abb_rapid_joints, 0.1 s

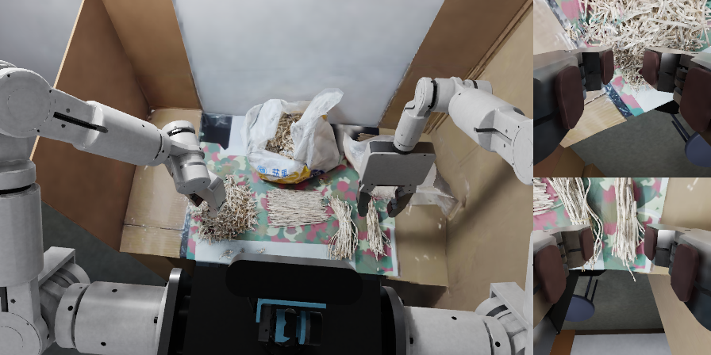R joints 39 99 87 83 8 60 -3, 359 -271 132, -23 -4 -97, 1 -100 4, 70. L joints 143 -91 -121 -110 -130 31 -36, 344 220 96, 0 0 -100, -53 -85 0, 44. Camera -27 34 1266, 38 1 -93, 8 -100 2
T_ROB_R: MoveAbsJ [38.6,99.0,86.9,82.9,7.6,59.5,-3.0], vmax, fine, tool0;
T_ROB_R: g_MoveTo 70.1;
T_ROB_L: MoveAbsJ [143.4,-91.1,-120.9,-109.8,-129.9,31.0,-36.1], vmax, fine, tool0;
T_ROB_L: g_MoveTo 44.3;

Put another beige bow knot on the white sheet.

T_ROB_R: g_MoveTo 68.5;
T_ROB_L: MoveAbsJ [145.3,-92.7,-118.2,-110.0,-128.5,27.1,-36.0], vmax, fine, tool0;
T_ROB_L: g_MoveTo 51.4;
